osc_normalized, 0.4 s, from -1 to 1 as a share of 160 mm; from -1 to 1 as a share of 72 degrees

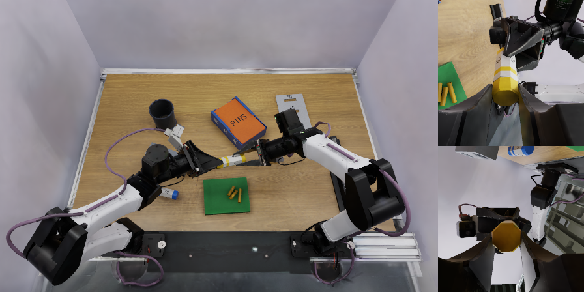R 233 -38 168, -6 85 -52, -92 -25 -30, 30. L 215 36 187, 51 -84 -18, -18 -31 93, 30. Camera -172 17 979, 49 1 -87, 0 -100 -1

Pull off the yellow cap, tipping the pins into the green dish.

[0.000, 0.000, 0.000, 0.000, 0.000, 0.000, 1.00, 0.007, 0.000, -0.001, 0.000, 0.000, 0.000, 1.00]
